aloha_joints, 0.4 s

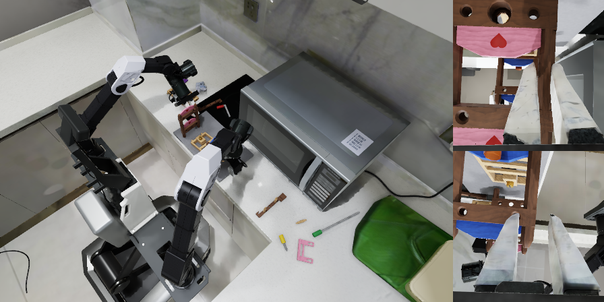R joints 21 122 -95 48 34 113, 345 -94 149, 1 60 -80, -100 -3 -4, 29. L joints -12 144 -118 51 -50 -108, 433 125 107, 1 -74 -67, 100 0 2, 14. Camera 37 -514 989, 35 39 -85, 74 -67 0
[-0.204, 2.509, -2.059, 0.891, -0.870, -1.893, 0.14, 0.362, 2.133, -1.651, 0.831, 0.597, 1.977, 0.29]

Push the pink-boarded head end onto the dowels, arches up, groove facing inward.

[-0.211, 2.535, -2.094, 0.898, -0.883, -1.908, 0.00, 0.347, 2.172, -1.701, 0.861, 0.617, 1.998, 0.30]
